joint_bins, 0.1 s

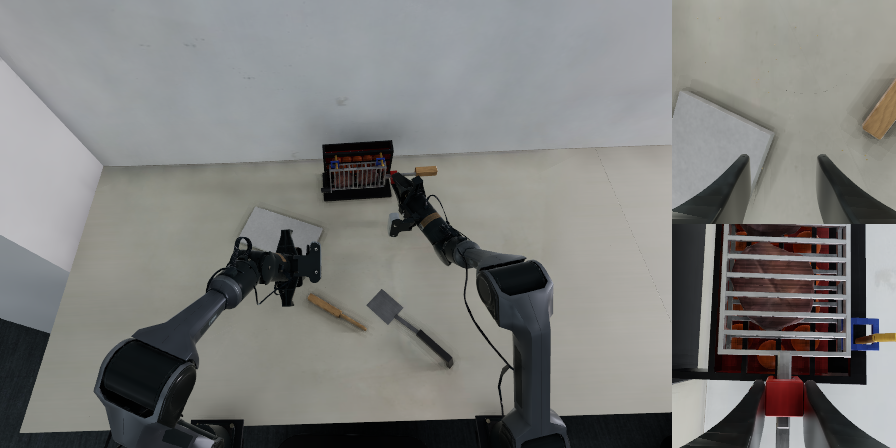R joints 11 135 -75 -20 -56 -77, 575 -118 108, 89 46 -6, 7 0 100, 20. L joints -21 100 -58 -15 28 82, 354 124 87, 33 -27 -91, -94 -1 -34, 35. Camera 33 26 915, 46 1 -89, -1 -100 -2

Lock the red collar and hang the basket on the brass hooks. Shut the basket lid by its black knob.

128 130 127 128 125 127 0 128 128 128 128 128 128 92
